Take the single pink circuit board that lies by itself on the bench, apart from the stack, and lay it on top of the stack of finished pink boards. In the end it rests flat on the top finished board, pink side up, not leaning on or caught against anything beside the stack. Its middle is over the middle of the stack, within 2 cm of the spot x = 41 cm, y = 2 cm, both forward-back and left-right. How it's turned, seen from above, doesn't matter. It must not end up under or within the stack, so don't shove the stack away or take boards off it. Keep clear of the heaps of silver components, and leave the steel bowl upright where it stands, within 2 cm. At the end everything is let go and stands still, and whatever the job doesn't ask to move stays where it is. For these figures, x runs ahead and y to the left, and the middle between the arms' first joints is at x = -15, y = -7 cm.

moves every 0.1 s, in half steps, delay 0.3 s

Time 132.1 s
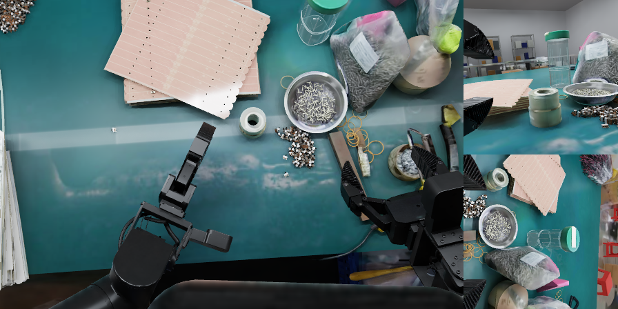C580 R554687284481559578597502522106e584615157 L485719300540517590484598488050e419644205

hold
hold
hold
hold
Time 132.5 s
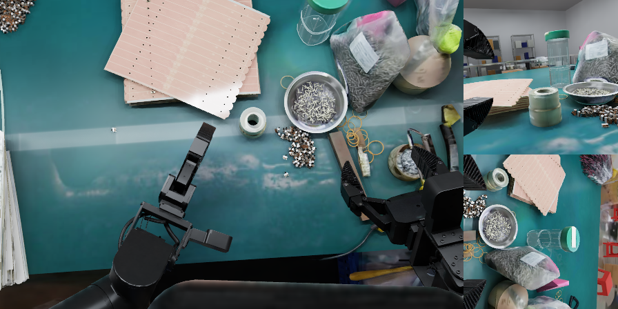C580 R554687284481559578597502522106e584615157 L485719300540517590484598488050e419644205

done
